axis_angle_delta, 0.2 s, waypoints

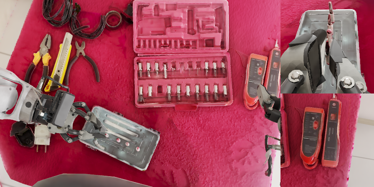R 450 -230 163, 80 15 -59, 18 -98 0, 121. L 264 115 75, -5 -99 -12, -100 6 -5, 3. Camera 197 8 956, 19 6 -98, 29 -96 0

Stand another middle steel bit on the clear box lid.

left position: -0.1 -0.1 -0.3; rotation: -0.51 0.44 -0.74 0.3; gripper: 0.0
